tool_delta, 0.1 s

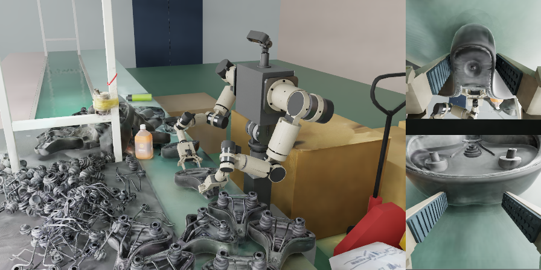R -51 843 1753, 28 50 -82, -95 0 -32, 71. L 27 838 1534, -22 70 68, -95 0 -31, 55. Camera 884, 0 34 94, 100 0 0

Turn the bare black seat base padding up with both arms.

R500500502500500500502 L500500500500500500461
